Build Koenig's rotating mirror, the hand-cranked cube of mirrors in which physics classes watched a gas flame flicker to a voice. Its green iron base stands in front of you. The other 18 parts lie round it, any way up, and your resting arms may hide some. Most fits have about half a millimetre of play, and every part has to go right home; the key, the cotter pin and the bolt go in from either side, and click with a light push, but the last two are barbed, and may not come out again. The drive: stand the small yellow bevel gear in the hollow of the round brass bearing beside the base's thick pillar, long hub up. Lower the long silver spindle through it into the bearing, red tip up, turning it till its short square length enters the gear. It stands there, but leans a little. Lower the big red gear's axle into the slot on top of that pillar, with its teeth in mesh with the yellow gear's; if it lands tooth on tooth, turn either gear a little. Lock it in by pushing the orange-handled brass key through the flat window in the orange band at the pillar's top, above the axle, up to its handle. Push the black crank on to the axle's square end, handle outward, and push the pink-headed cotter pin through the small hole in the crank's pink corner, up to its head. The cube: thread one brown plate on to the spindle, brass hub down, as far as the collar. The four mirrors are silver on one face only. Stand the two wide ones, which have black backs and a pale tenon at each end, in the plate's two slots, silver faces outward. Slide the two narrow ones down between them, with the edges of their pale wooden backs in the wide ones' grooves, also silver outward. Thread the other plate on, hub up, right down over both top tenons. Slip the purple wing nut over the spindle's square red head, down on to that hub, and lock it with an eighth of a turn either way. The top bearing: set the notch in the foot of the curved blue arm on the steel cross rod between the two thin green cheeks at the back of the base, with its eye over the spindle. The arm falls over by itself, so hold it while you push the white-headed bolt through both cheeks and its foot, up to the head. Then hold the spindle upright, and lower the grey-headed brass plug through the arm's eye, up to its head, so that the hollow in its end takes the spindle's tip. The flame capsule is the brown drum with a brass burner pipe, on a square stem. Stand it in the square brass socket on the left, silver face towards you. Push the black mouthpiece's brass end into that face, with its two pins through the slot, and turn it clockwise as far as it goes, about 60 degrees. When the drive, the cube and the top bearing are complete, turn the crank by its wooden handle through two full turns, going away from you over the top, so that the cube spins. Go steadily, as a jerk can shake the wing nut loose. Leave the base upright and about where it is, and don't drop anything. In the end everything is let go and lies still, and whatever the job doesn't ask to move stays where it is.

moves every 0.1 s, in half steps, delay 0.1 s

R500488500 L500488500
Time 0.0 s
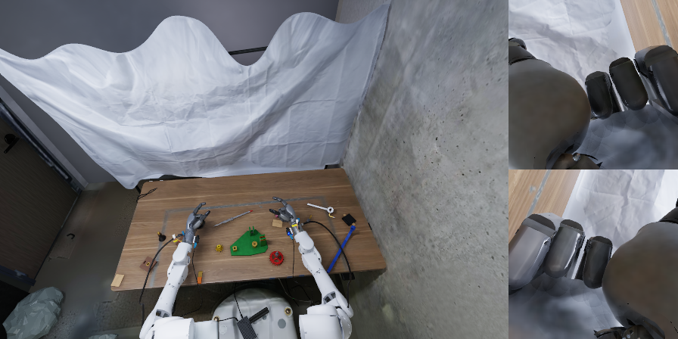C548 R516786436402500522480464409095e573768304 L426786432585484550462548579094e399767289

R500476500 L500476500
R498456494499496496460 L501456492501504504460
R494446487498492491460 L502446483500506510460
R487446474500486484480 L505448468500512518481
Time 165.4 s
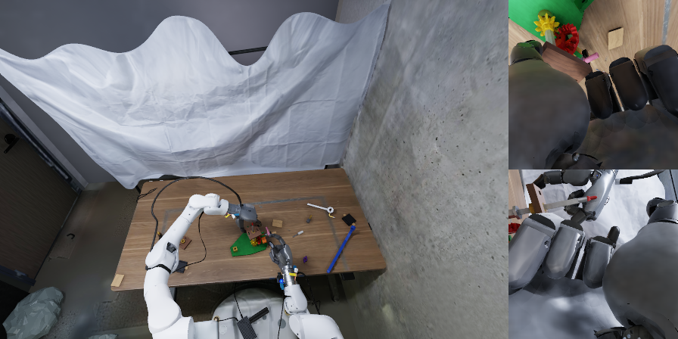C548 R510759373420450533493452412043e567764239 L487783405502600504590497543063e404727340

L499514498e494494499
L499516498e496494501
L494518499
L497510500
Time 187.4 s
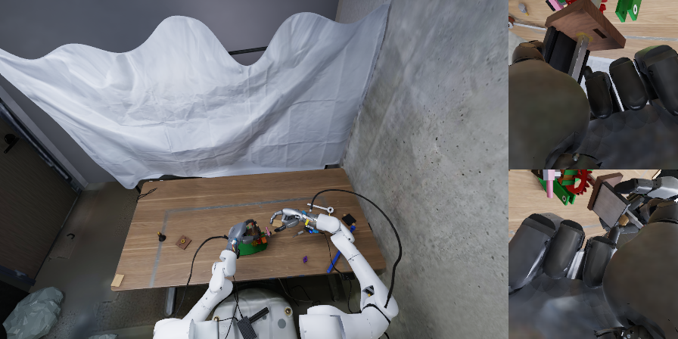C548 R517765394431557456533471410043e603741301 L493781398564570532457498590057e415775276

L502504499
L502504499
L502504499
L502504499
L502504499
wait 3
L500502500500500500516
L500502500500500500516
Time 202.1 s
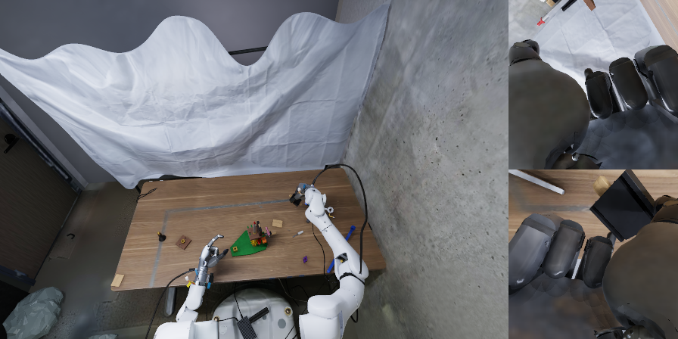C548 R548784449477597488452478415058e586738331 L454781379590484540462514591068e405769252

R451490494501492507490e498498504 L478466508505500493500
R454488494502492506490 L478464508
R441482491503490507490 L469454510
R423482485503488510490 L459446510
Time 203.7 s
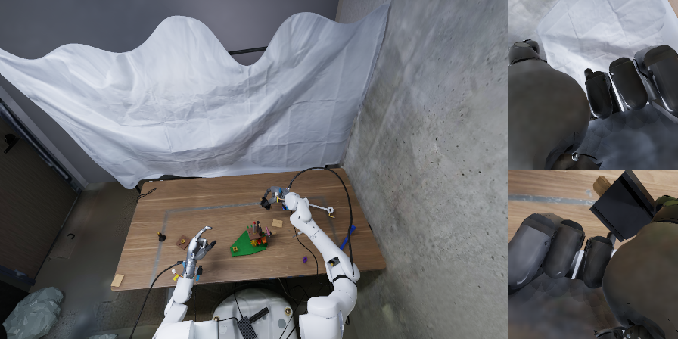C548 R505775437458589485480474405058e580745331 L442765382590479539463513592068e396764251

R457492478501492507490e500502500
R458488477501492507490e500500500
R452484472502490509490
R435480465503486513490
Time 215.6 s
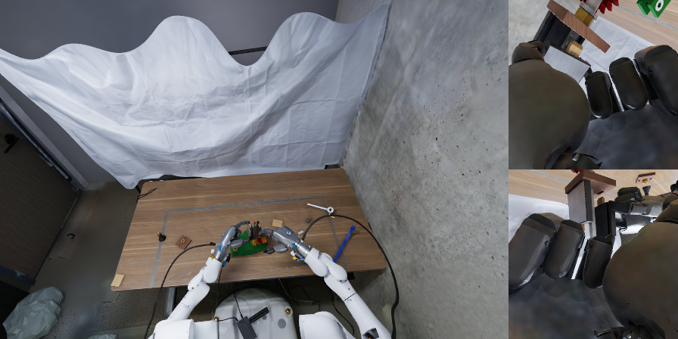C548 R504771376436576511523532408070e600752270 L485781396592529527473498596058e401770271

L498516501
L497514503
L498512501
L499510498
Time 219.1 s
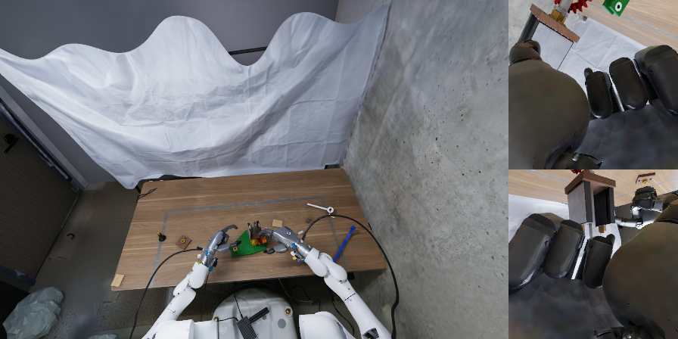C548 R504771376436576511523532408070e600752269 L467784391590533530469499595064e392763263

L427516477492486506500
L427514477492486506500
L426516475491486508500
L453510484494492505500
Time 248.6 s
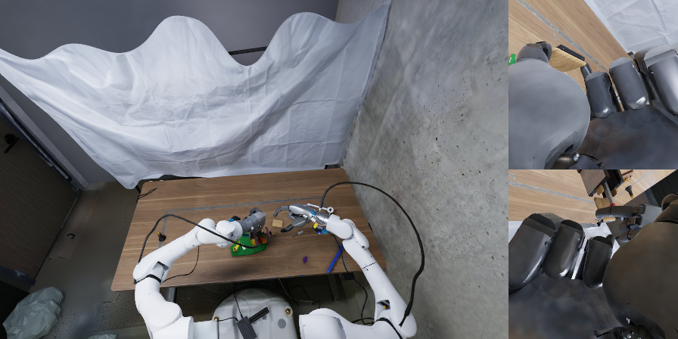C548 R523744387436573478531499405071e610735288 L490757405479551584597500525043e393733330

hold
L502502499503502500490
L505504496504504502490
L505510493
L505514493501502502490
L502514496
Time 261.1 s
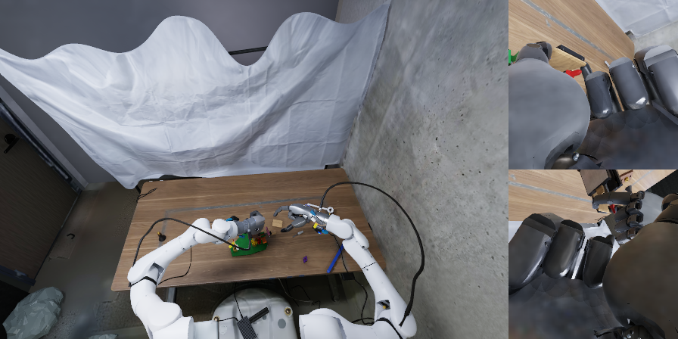C548 R523744387436573478531499405071e610735288 L491763406493551586600501508043e389732328

L500516500
L499514498
L499514498
L496518498
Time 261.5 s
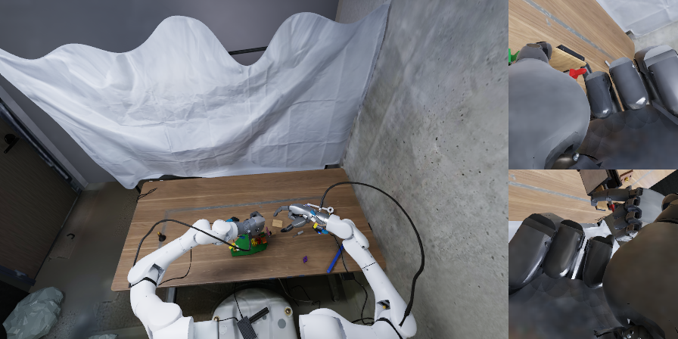C548 R523744387436573478531499405071e610735288 L491764406493550586600500508043e389733327

L496518498
L500500500500500500490
hold
hold
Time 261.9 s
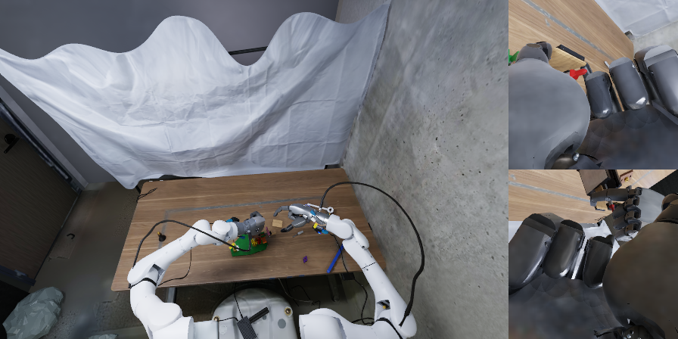C548 R523744387436573478531499405071e610735288 L491765406494550586600500508043e389733327

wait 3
L500498500
L500494500
L500492500501500502490
L503490500501498504490
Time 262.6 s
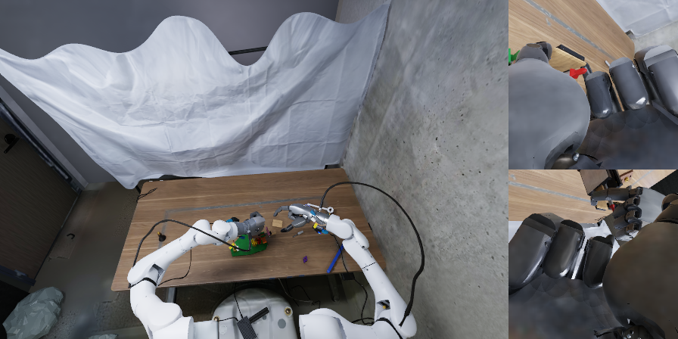C548 R523744387436573478531499405071e610735288 L491765406493550586600500508043e389733327

L504492499502498506490
L504492499502500506490
hold
hold
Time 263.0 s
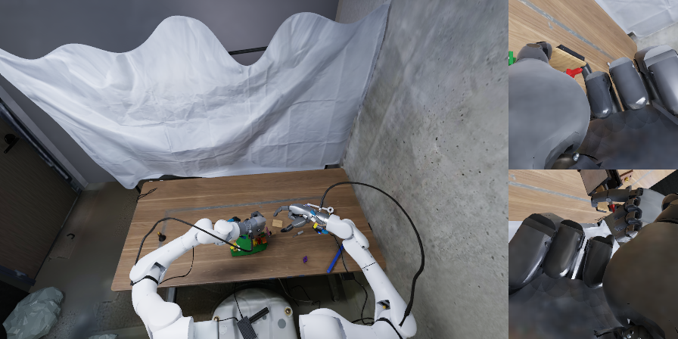C548 R523744387436573478531499405071e610735288 L492763405491549587600504509043e391732329

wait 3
L500504500
L500508500
L500512500502498499490
L499516498
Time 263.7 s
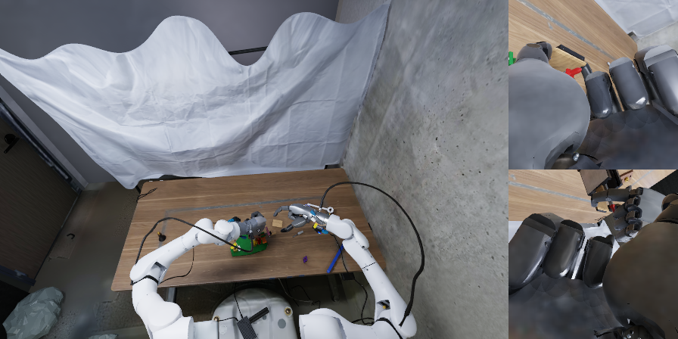C548 R523744387436573478531499405071e610735288 L492763406491549587600504509043e391732329

L497516497
L496518495
L500500500500500500490
hold
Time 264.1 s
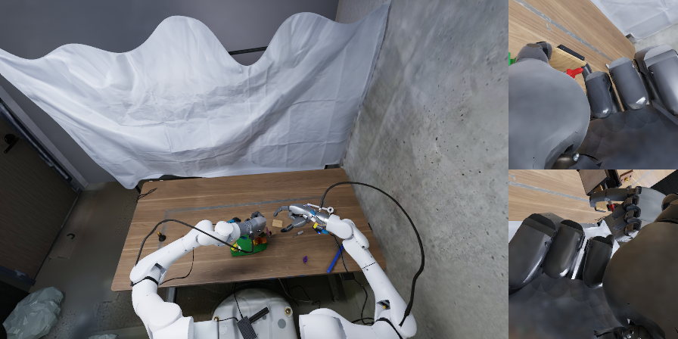C548 R523744387436573478531499405071e610735288 L492764406491548587600503509043e391733328

hold
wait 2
L500504500
L500508500
L500512500500498503490
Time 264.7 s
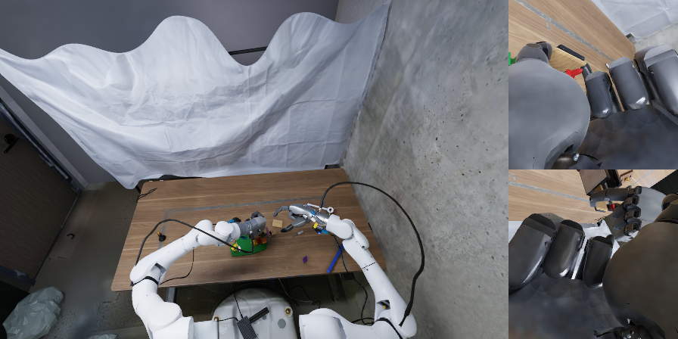C548 R523744387436573478531499405071e610735288 L492764406491548587600503509043e391733329

L502518499499498506490
L500520497
L500500500500500500490
L500500500
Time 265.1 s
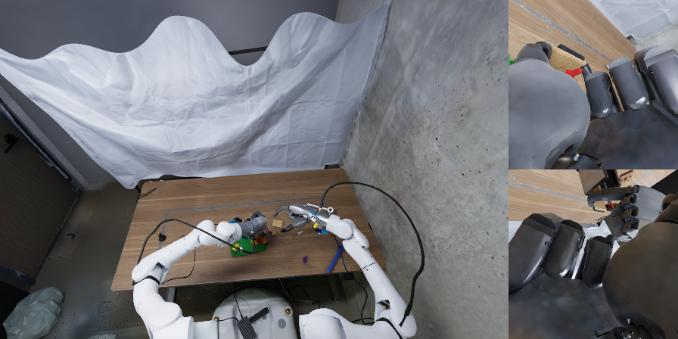C548 R523744387436573478531499405071e610735288 L493764406489547588599504510043e392733329

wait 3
L500502500500500500516
L500502500500500500516
L500500500500500500515
hold
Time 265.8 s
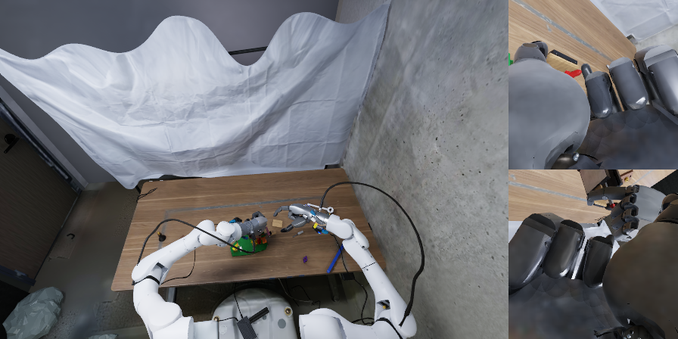C548 R523744387436573478531499405071e610735288 L493764406489547588599504510052e392733329

hold
hold
hold
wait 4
R503512507499502498488 L502496493
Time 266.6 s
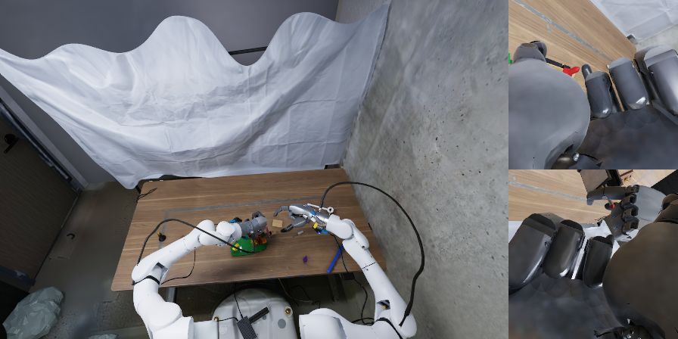C548 R523744387436573478531499405071e610735288 L493764406489547588599504510053e392733329

R504524515500504497488 L503494487
R509546526501510494495 L509486472
R509558534501514494500 L511480463
R508554529499512496500 L512478464
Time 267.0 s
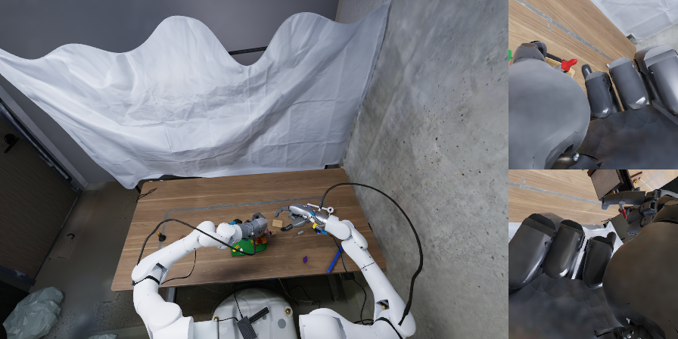C548 R524750391437575482526499404060e609736289 L493762403489547588599504511053e392733329

R508554529499510496500 L511482473
R511558535501512494500 L508486478
R510562538501514494500 L510488477
R509564536501514494500 L506492485
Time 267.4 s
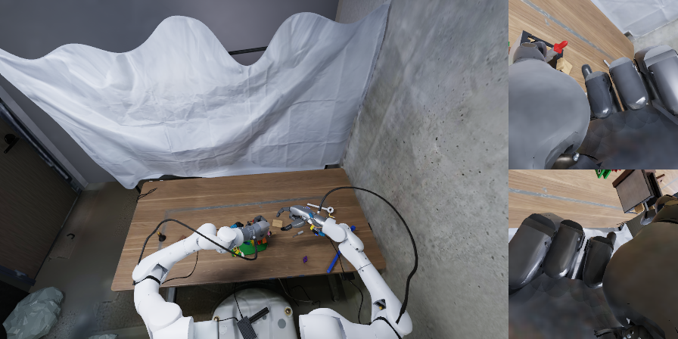C548 R526762398439578487518498402060e608738289 L495759397489547588599504510053e392733329

R509562536502514496500 L502496493
R509562536501514494500
R509564536501514494500
R509562536501514494500
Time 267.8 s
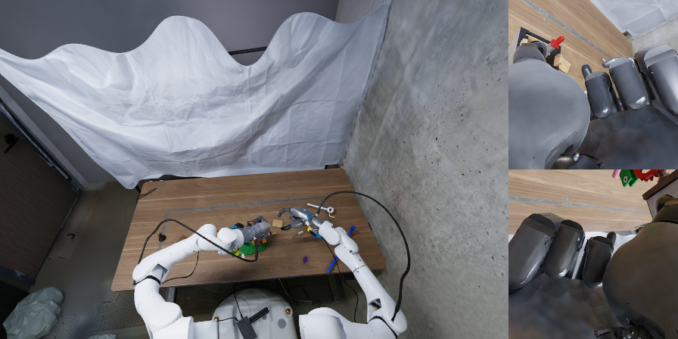C548 R528774405441581494508499400060e606742291 L496758396489547588599504510053e392733330

R509562536501514494500
R509562536502514496500
R507562538502514496500
R509564536501512494500
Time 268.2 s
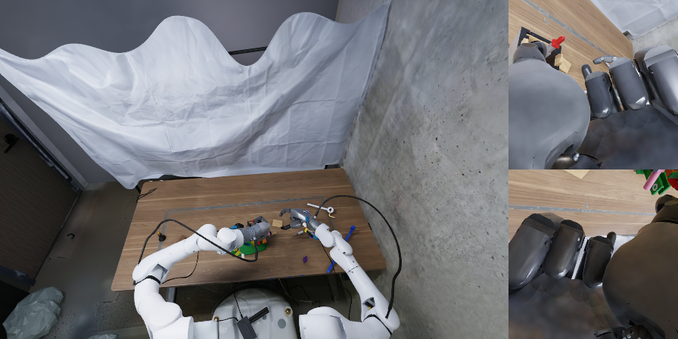C548 R530787412444583501498500400060e602747293 L495758396489547588599504510053e392733329

R507562538501512494500
R509562539502514493500
R507562538501514494500
R505536522500508497500
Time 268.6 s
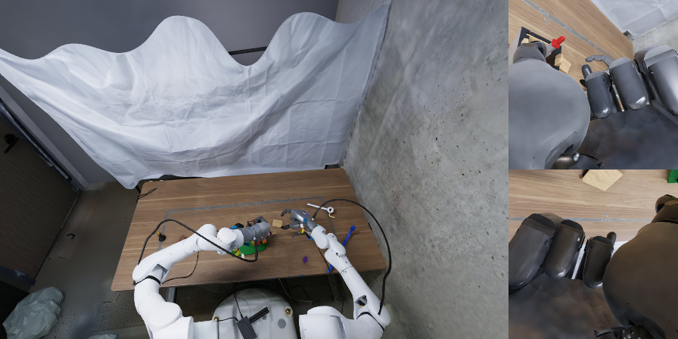C548 R532799419449586507489501401060e598752296 L495758396489547588599504510053e392733329

R504530520502508499500
R506530523503508497500
R505538519500508497500
R504530517500506497500
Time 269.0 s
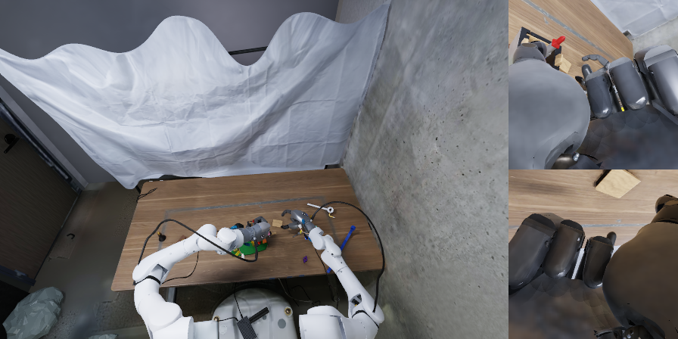C548 R533806424451587510484503401060e594755298 L495758396489547588599504510053e392733329

R503522516
R502516512499504498500
R503512510
R502512509502504499500
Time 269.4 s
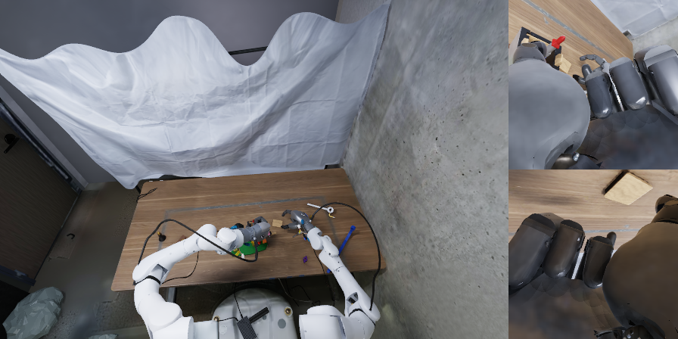C548 R534811426453587511481502402060e592756299 L495758396489547588599504510053e392733329

R502512509
R501514507502504499500
R502514509
R501508504e501496507
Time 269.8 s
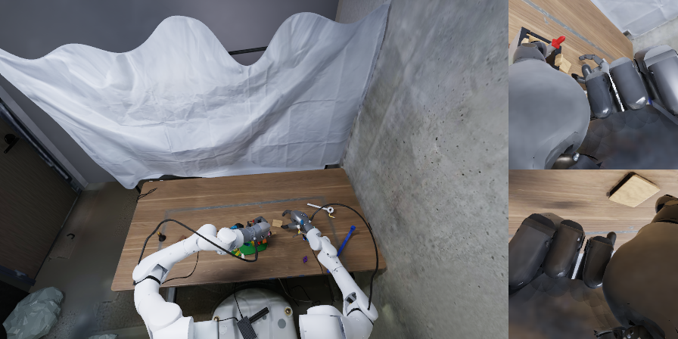C548 R534813428454588513479504402060e591757300 L495758396489547588599504510053e392733329

Re505494506
hold
hold
hold
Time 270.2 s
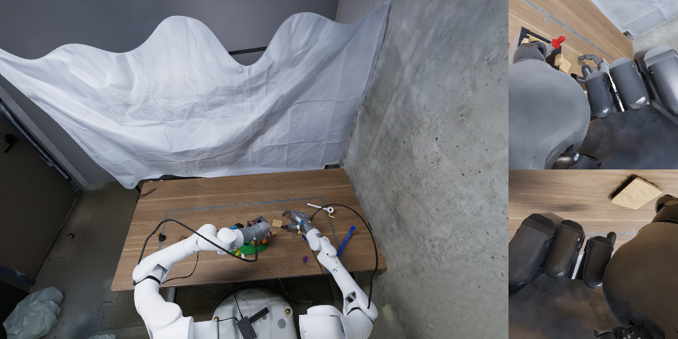C548 R534814428454588513479504402060e591757301 L495758396489547588599504510053e392733329

R500506503498500501500
R501514504
R501530507496498501500
R501538507
R499532506497498503500
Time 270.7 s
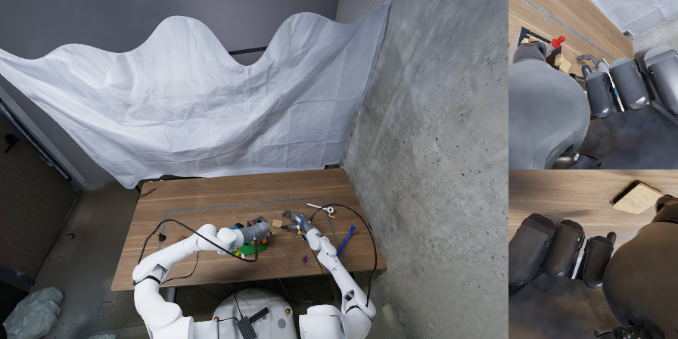C548 R534817429453587512479502402060e590757302 L495758396489547588599504510053e392733329

R498524504
R497520505
R495518504
R494516502
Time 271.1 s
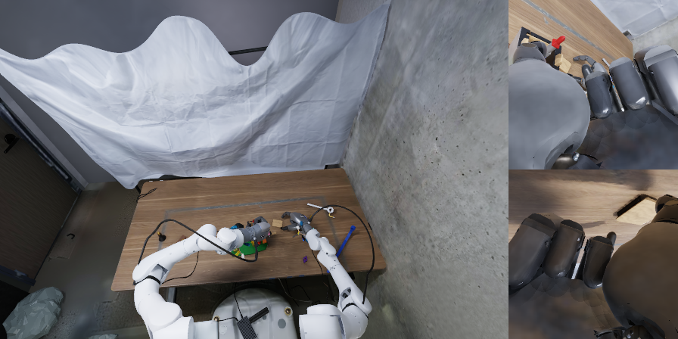C548 R534822430452587511480501402060e587758305 L495758396489547588599504510053e392733329

R494514502498500501493
R494514502498500501493
R494512502
R496510501
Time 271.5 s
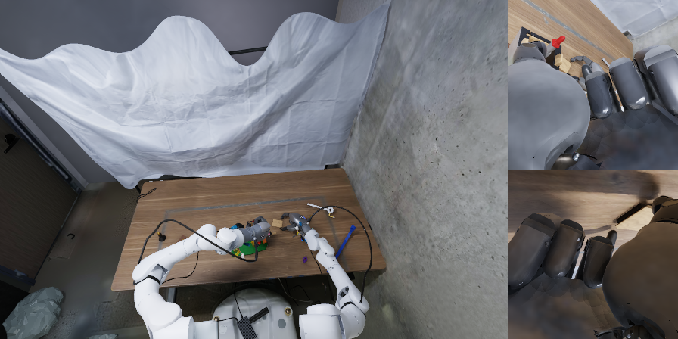C548 R533825430451587510480500402054e586759306 L495758396489547588599504510053e392733329

R496508501
R497506500502500499460
R499504498500500500460
R502506496499500498460
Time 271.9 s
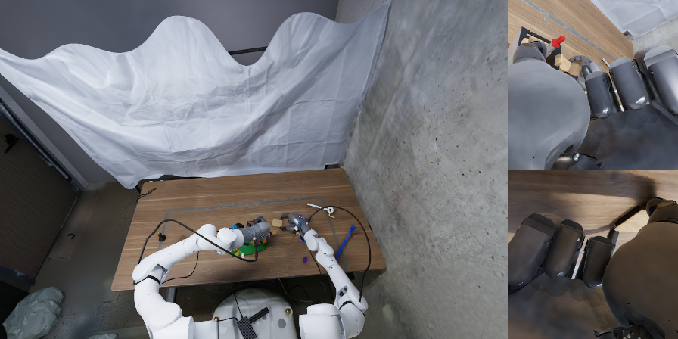C548 R532825431451587511480501402044e585760307 L495758396489547588599504510053e392733329

R502506496499500498460
R502506496499500498460
R501506494
R501506494
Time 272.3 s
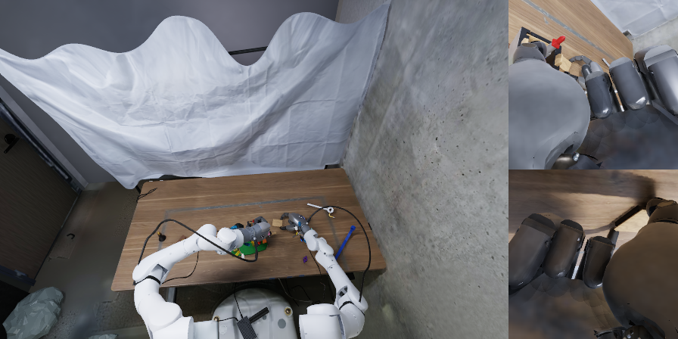C548 R532825431452587511480501402044e585760307 L495758396489547588599504510053e392733329

R501506494
R502506496
R502506496
R500506497
R500506497
R502506496
R502506496
R500506497
R500506497
R502506496
R502506496
R500506497
R500506497
R502506496
R500506497
R500506497
R500506497
R500506497
R500506497
R500506497
R500506497
R500492497
R500480497
R500462497
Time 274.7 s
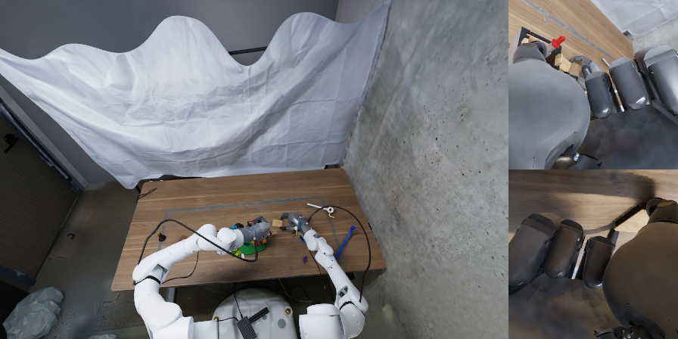C548 R532825430452587510480500402043e585759306 L495758396489547588599504510053e392733329

R501448502
R500462503
R500482503
R500496500
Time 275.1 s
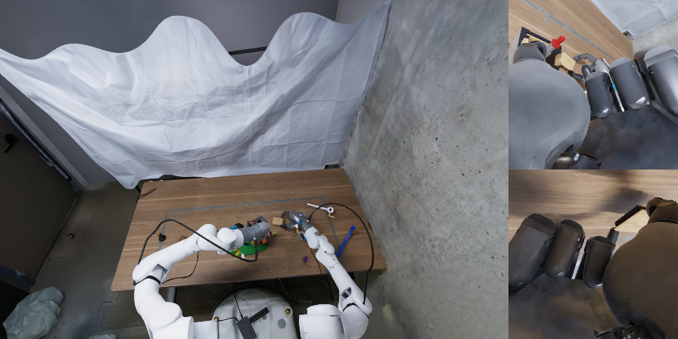C548 R532818430452587510480501402043e588758305 L495758396489547588599504510053e392733329

R500496500
R500494500
R501494502
R500494503
R500494503
R500494503
R500494503
R500494503
R500494503
R500494503
R500496503
hold
Le488474507
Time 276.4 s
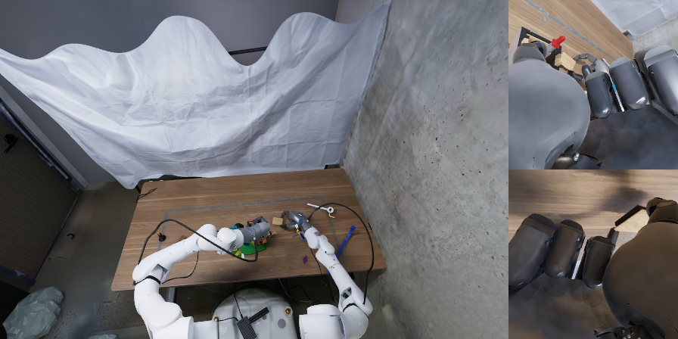C548 R532818430452587510480500402043e588758304 L495758396489547588599504510053e392733330

Le476448512
Le473430514
Le477430513
hold
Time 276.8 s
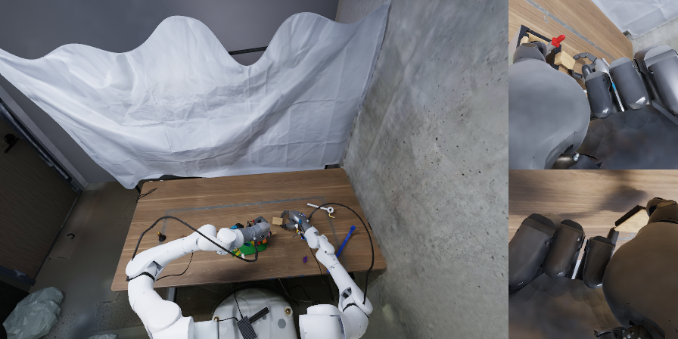C548 R532818430452587510480501402043e588758305 L496759396489547587599503510053e388725331

hold
hold
hold
hold
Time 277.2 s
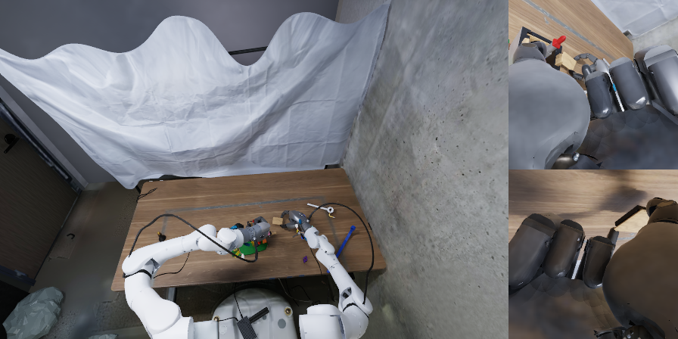C548 R532818430452587510480501402043e588758305 L495759396489547588599504510053e387721332

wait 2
R497486493495498504490 L498498504500500500494
R493472488494498508490 L494498508499502498494
R491450479489496512490 L486494514496504495500
R486442470483496514490 L476490522495502494500
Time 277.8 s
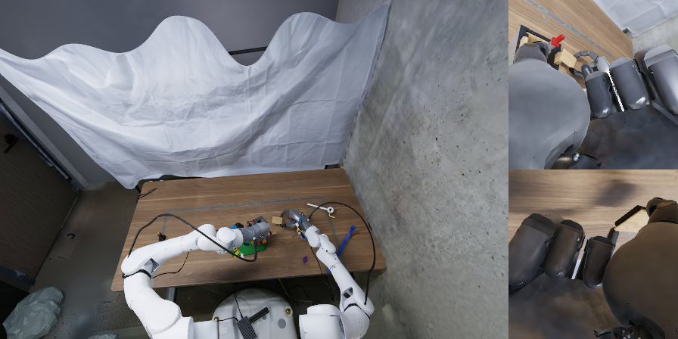C548 R531814429448585507481496402043e590757304 L495758396492548587600503508050e386720331

R488444476486496511490 L476488525496500495500
R486444473487494513490 L476486522495502494500
R484442467483494517490 L477484519494506492500
R485440469483496517490 L474484521494506492500
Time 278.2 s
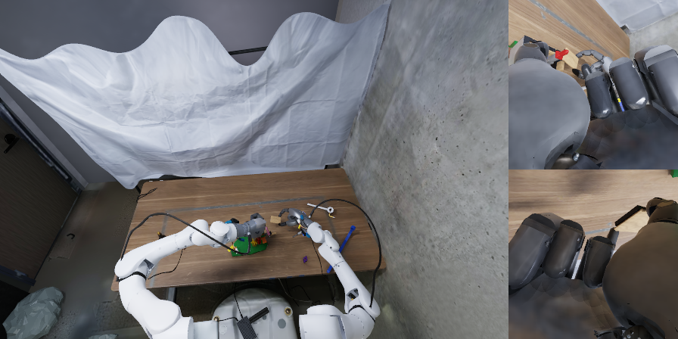C548 R528802423439579495485483403043e593754302 L492757399497552585600498505050e382718328

R485438469483494517490 L472480523494506489500
R484440464481494518490 L469476522491508486500
R486446470484496515490 L469478522493506488500
R484446467484494515490 L467472519491506486500
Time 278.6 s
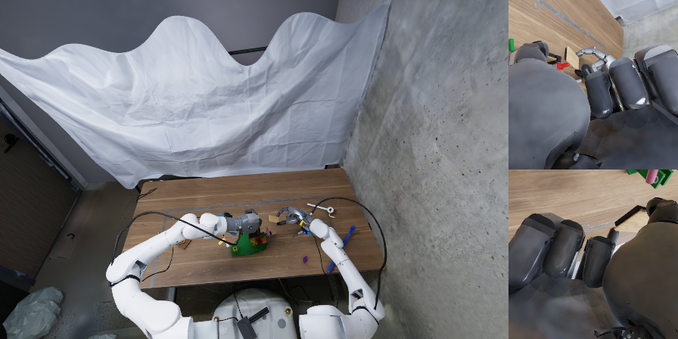C548 R525790417430569484492469405043e596752301 L488753401507557582599490498050e378715324

R481444464481494518490 L468466511489510483500
R486450470484494515490 L466468512490508485500
R482446465481494518490e513484500 L466460502489512480500
R477436456475494523490e514482501 L467452488485516476500
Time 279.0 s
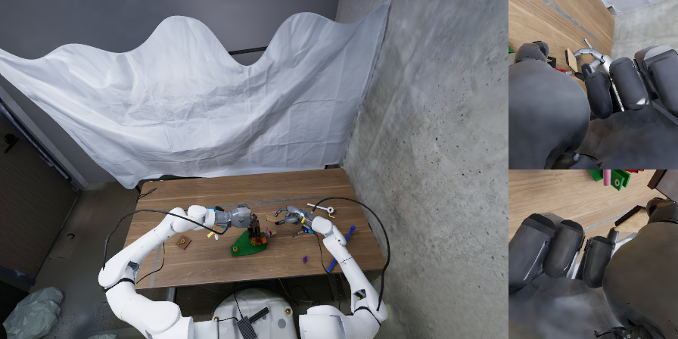C548 R521780411423557473500457410043e598750301 L483747402521562575597477491050e374712320

R475432453473492524490 L467442478486516473500
R476434455473492524490 L473438463487518472500
R475438453473492524490 L481440448489518473500
R473436455476492525490 L488446440490516475500
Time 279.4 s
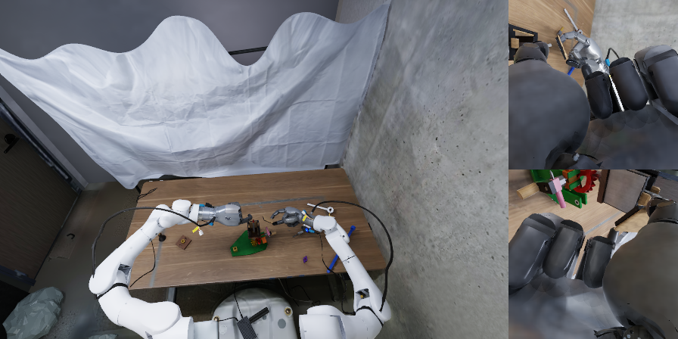C548 R516767402416536460513441420043e599748301 L478735394544563565589458481050e371709315

R476446458478492523490 L498456437494514479500
R480456462479492522490 L502464436495512484500
R482468468483494517490 L506474444494510487500
R482468468483494517490 L510476446497508487500
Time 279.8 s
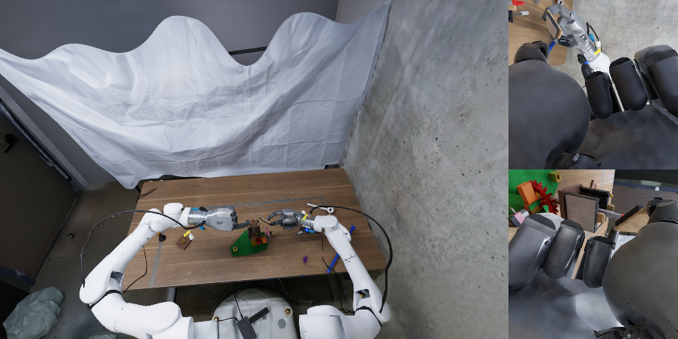C548 R512756395414515451527433431043e599749301 L478726382558559556579444476050e367708308

R480464462480494519490 L515478439497508487500
R484472467483494517490 L514482445498508491500
R481470464481494518490 L513490459498506494500e497512484
R476464458475494523490 L513492466499504496500e498516488
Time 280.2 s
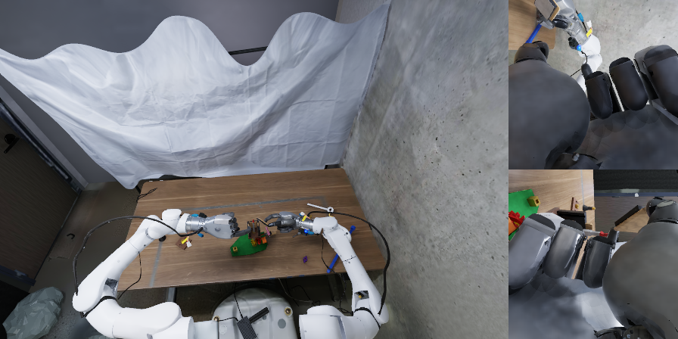C548 R508750388415498447538429441043e598750300 L481721371566555552573438472050e365707303

R471464451473492527490 L508498478
R474468452473492527490 L502500490
R483482470484496515490 L498502501
R486486473486496514490
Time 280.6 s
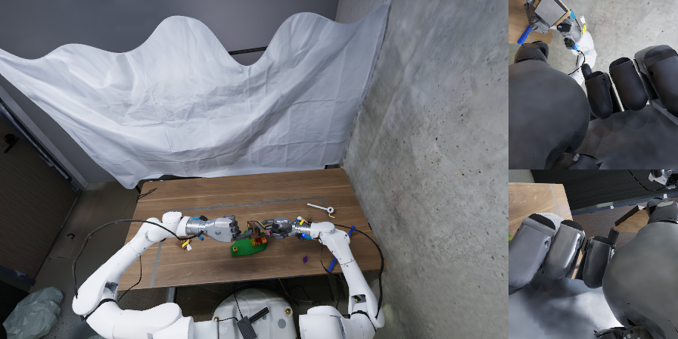C548 R503743380420474446553428456043e595754297 L482720368567554551572437472050e365709302

R483484470483494517490
R482486468483494517490 Le504520505
R486490473486496511490 Le505524503
R488494476488496510490
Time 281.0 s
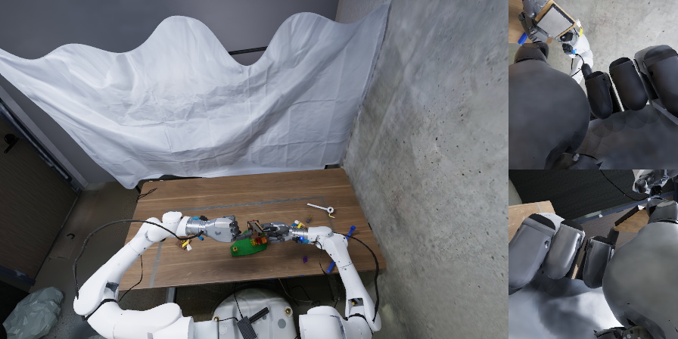C548 R500740375425460447562429465043e592758295 L482721368567554551572437472050e365710302

R491496479490496510490
R492498484492498509490
R490498482491498508490
R493498488494498505490 Le505518503
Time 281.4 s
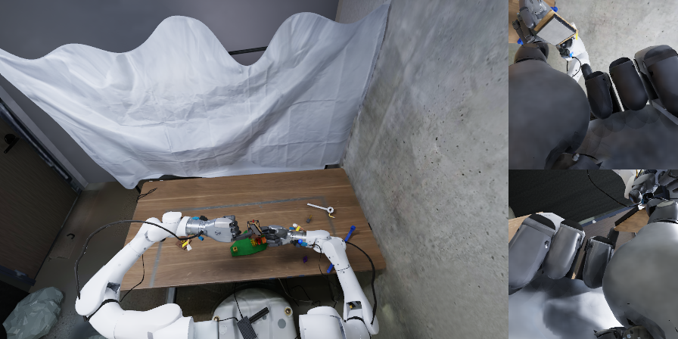C548 R498739372429452448567432471043e590760293 L482720368567554551572437472050e366712302

R494500487494498505490 Le505522503
R493500485492498506490
R494502487494498505490
R497500493
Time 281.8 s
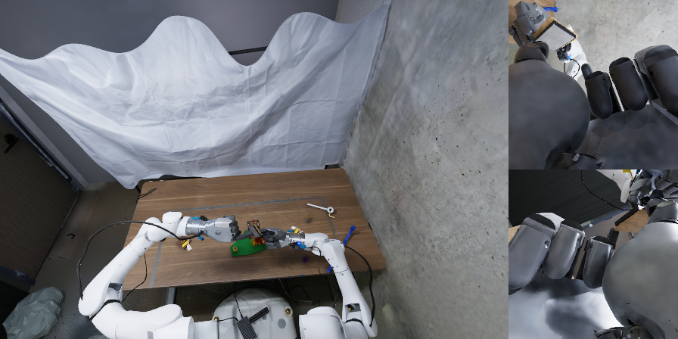C548 R497738370431447450570433475043e589761292 L482721368567554551572437472050e366714302

R499500496
R499500496
R499502496
R499502496
R497500497
hold
R499500496
R499500496
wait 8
L504504505
L509508511499502498500
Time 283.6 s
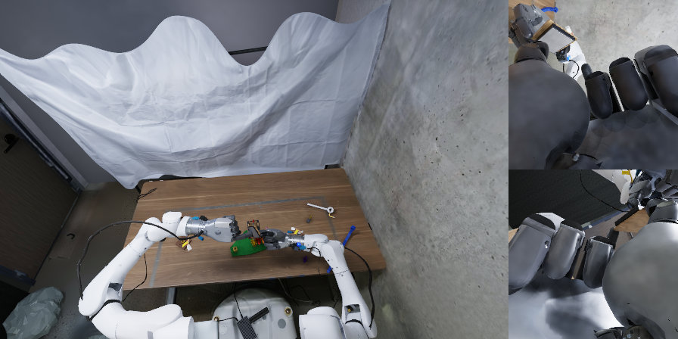C548 R497738369432447450570433476043e589762291 L482721368567554551572437472050e367715303

L517516517497504500500
L522518521497504500500
L517510515
L514508511
